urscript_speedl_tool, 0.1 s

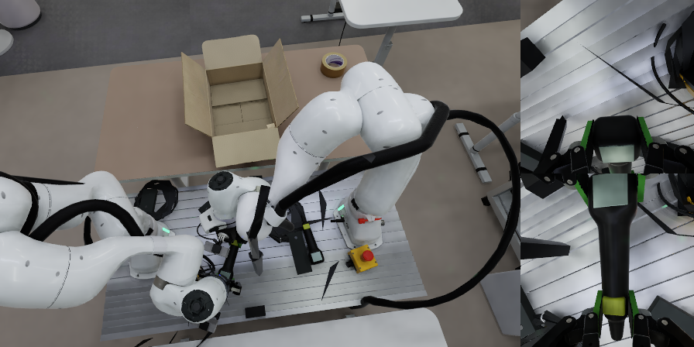R -110 1013 208, 3 96 -29, -95 12 28, 32. L -144 1015 83, 3 97 24, -96 -4 27, 53. Camera 977, -2 90 43, 100 2 0

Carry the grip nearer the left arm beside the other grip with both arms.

speedl(in_tool([-0.099, -0.089, -0.009, 0.02, -0.23, 0.51]), a=5) # right
rq_move(254) # right
speedl(in_tool([-0.096, -0.021, 0.028, 0.12, -0.33, 0.48]), a=5) # left
rq_move(217) # left
